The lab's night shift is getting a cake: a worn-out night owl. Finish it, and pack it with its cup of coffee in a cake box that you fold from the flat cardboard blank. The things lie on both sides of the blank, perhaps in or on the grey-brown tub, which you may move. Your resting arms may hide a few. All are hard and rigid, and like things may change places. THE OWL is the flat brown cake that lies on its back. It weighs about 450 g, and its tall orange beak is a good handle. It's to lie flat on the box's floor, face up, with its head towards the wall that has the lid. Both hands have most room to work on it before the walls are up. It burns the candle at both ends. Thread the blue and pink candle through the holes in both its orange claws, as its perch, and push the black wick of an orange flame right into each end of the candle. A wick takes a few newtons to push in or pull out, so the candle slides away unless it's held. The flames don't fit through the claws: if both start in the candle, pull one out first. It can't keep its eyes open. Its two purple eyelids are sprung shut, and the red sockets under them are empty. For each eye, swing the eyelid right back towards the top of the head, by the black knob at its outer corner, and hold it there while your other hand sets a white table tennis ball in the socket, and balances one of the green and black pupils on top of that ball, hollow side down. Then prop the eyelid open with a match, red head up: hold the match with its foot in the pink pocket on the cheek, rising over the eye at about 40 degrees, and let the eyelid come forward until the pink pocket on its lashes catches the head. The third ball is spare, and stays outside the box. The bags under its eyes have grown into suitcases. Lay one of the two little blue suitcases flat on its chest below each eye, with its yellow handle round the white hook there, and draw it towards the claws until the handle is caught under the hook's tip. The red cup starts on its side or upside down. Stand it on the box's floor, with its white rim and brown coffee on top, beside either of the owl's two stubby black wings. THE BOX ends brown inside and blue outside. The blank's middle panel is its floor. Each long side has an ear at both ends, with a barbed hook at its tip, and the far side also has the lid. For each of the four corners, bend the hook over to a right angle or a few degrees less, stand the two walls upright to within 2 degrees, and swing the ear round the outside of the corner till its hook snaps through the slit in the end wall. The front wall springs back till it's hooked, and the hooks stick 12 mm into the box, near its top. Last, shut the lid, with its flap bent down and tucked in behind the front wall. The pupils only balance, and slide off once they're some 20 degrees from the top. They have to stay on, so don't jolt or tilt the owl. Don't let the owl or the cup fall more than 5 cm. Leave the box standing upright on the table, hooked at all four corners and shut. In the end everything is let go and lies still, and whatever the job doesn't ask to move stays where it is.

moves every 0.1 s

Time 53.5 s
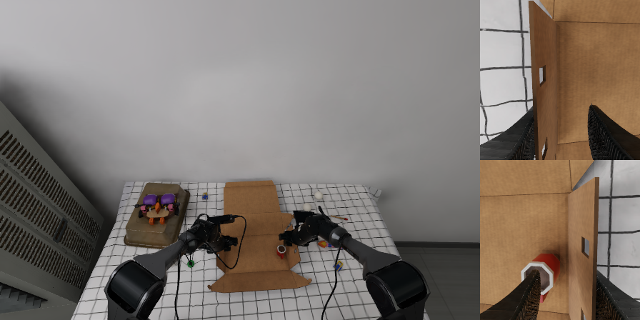C547 R555717339482597515598518504037 L490717334517598514598483505037

R476496499500500491500 L524493506502501509500
R475498499500501491500 L525494506502501508500
R475498499500501491500 L526494506503501508500
R473499499501501491500 L528495507503502507500
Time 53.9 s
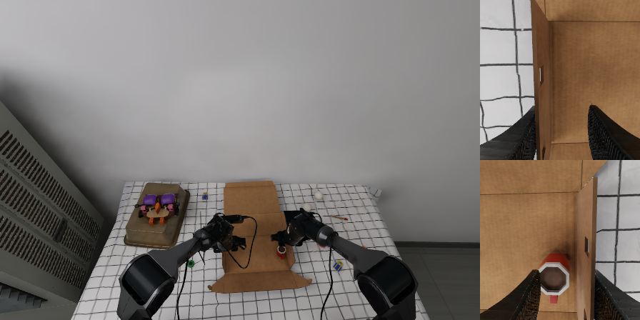C547 R550716339494599514600505504037 L494717334503599512600496505037

R472500500501500492500 L529496507503502507500
R476499500502500496500 L525496507504501503500
R481498501 L521495507505501499500
R484497502 L519494508505501496500
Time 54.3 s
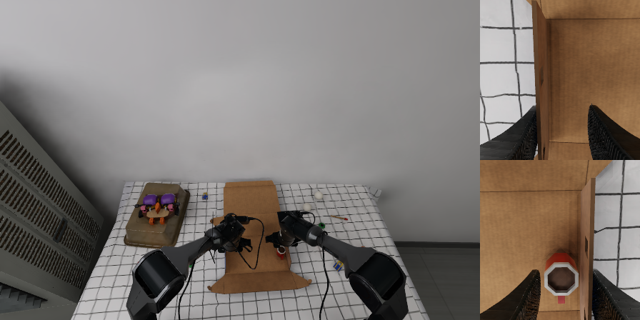C547 R548717338502599514600497504037 L496718333494599511600505505037

R484497502501500503500 L519493508505502495500
R484497502501500503500 L519493508505502495500
R484497502502500503500 L519494508505502494500
R494498503502500503500 L509494507505502494500
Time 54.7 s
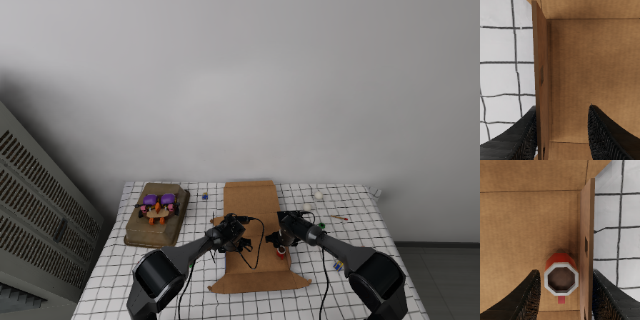C547 R548717338503599514600497504037 L496718333494599511600506505037

R504498503502500504500 L498493507505502494500
R513498504502500504500 L490494506505502494500
R520498504501500503500 L483495505504501496500
R516499502 L486496505503501498500
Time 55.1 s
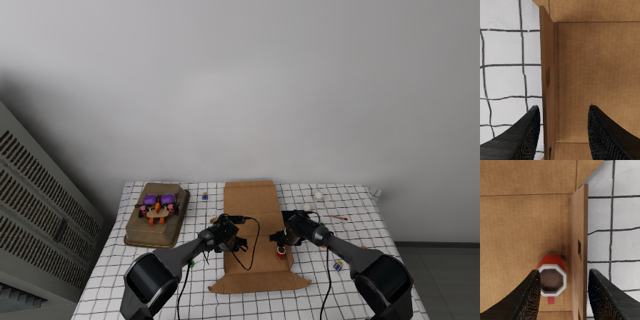C547 R552716339499599515600500504037 L493717334498599513600502505037

R508500501 L494497505503501498500
R501489498 L501485503503502498500
R498478496 L504474500503502498500
R499470494 L504467498502502498500
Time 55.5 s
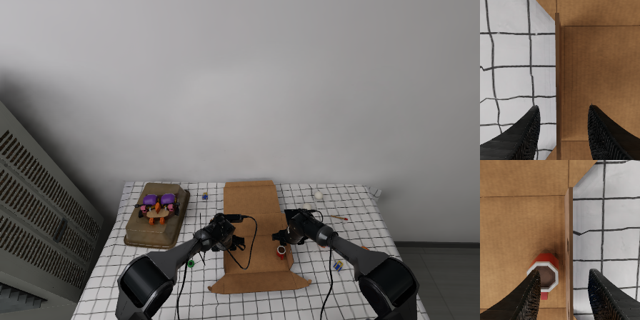C547 R553713339499599516600501504037 L491713334499599515600500505037

R499466493 L503463498
R499477495 L503473499
R498488496 L503484500
R497496497 L503492501
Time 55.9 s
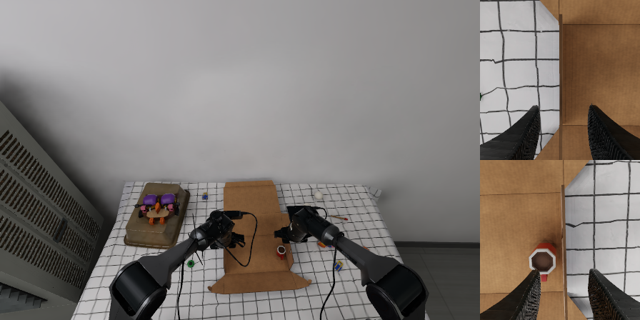C547 R554706338499599516600500503037 L491707333499599514600500505037

R497497499 L504494502
R496497499 L504494502
R496497499 L504494503
R496497499 L505494503
R496497499 L504494503
R496497499 L504494503
R496497500 L504494503
R497498500 L504494503
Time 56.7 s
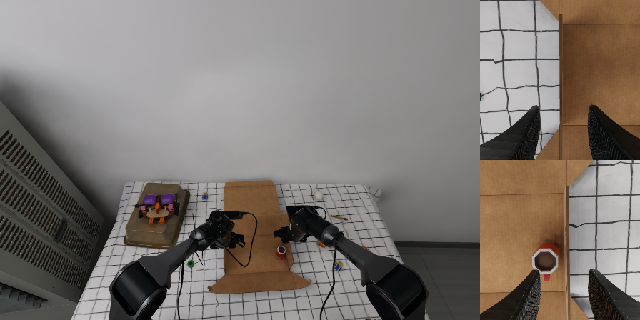C547 R553706338499599516600501504037 L491707333499599514600500505037

L505494503
L504495502
L503496501
L502497501
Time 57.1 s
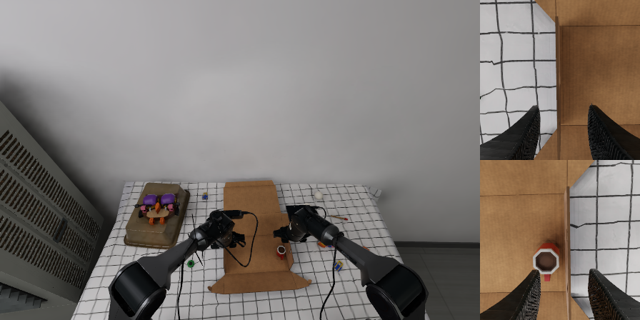C547 R553705338499599516600501504037 L492706333500599515600499504037

L501498501
L501498501
L501498501
L501498501
L501498501
L501498501
L501498501
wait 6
L514507501499500498500
L528513501498500495500
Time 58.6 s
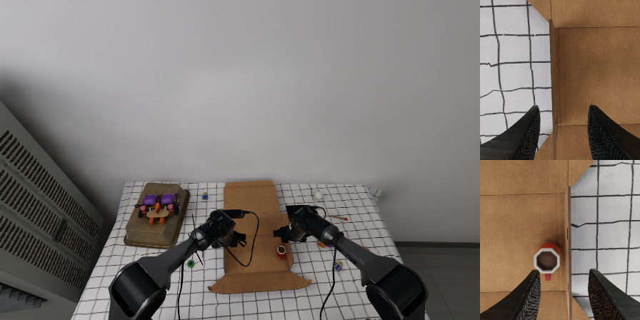C547 R553705338499599516600501504037 L494706333501599515600498503037

L536517502497500494500
L537526501495499494495
L535532500494499495495
L532534499494498496492
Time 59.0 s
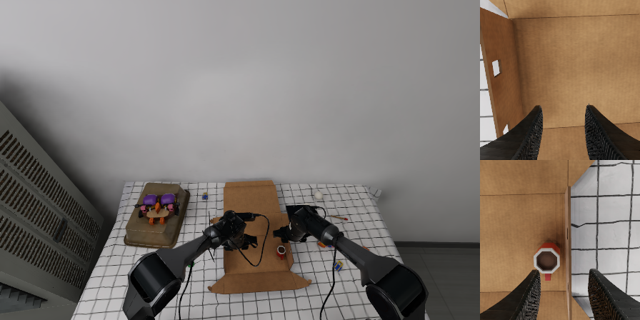C547 R553705338499599516600501504037 L505713333506599509600493501031

L528537497494498498492
L524540496494498499492
L520539496494498499492
L514535497495498499492
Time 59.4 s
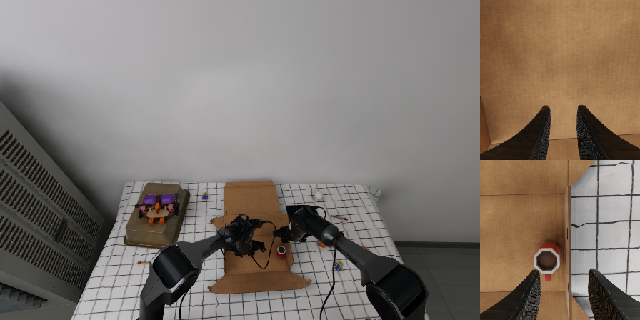C547 R553705338499599516600501504037 L512725331507600502600493502019

L510531498496498499492
L506527500498499500493
L504525501499499500494
L502518501500499499495
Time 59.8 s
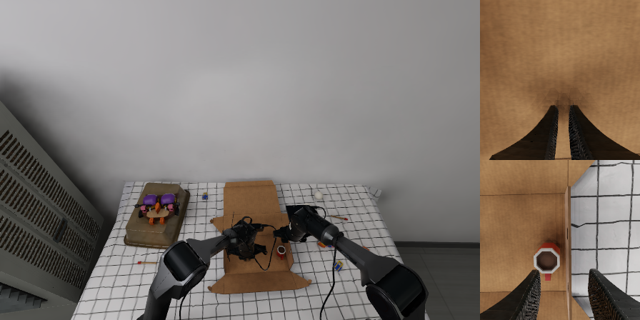C547 R553705338499599516600501504037 L514732330507600500600493503007

L501516500500499499495
L499516498500499500495
L496517497
L496514496
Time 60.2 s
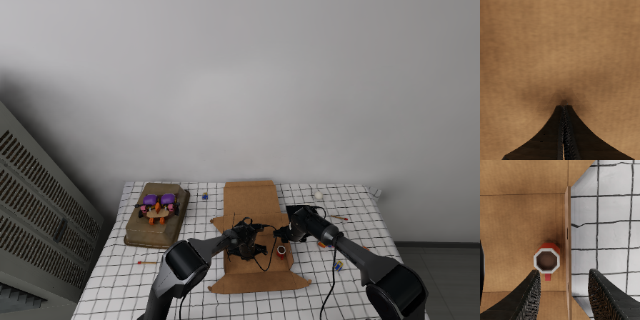C547 R553705338499599516600501504037 L515733331508600501600492504000

L496517496
L495520496499499501506
L495523495
L495524495
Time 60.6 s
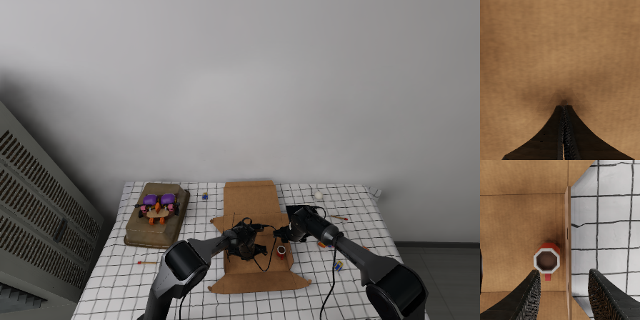C547 R553705338499599516600501504037 L515733331509600502600491504000

L495524495
L495523495
L495523495
L495523495
L495523495
L495523495
L495524495
L495523495
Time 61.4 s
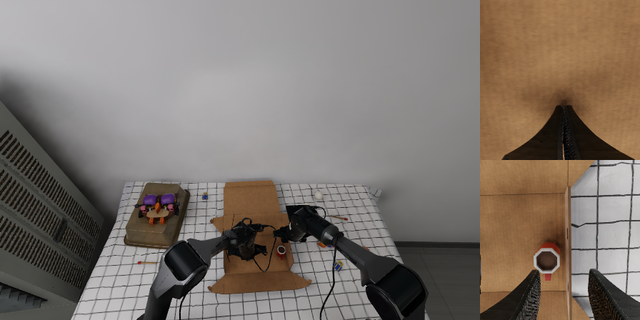C547 R553705338499599516600501504037 L515733331509600502600491504000

R491500496497497506523 L495523495
R481501492494494511523 L495523495
R473500491493491516512 L495523495
R472499493492490518500 L495523496
